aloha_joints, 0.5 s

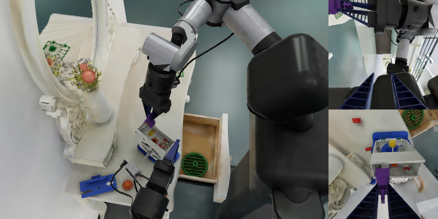R joints -95 -69 70 -111 83 -72 -81, 393 -103 275, 14 18 -97, -84 54 -2, 18. L joints -80 77 -92 -101 16 -64 -57, 287 28 375, -22 -98 0, 0 0 100, 36. Camera 280 334 1124, 7 -49 -87, -99 -14 0
[-1.397, 1.346, -1.602, -1.768, 0.275, -1.118, -0.991, 0.35, -1.660, -1.204, 1.223, -1.936, 1.442, -1.249, -1.421, 0.17]

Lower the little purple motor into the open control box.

[-1.397, 1.346, -1.602, -1.768, 0.275, -1.118, -0.991, 0.35, -1.648, -1.187, 1.244, -1.954, 1.473, -1.221, -1.400, 0.00]
